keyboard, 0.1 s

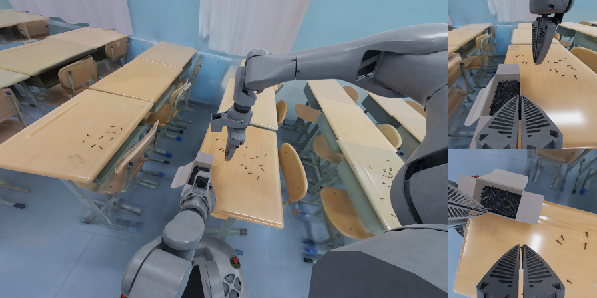R 103 529 458, -1 100 -6, -9 6 99, 5. L 23 558 344, 14 60 79, 98 0 -18, 2. Base. Head -18 48. Camera 613, 12 72 69, 99 -16 0

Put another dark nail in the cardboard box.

R> a22 r4 s12 k1 q1 x5 L> x2
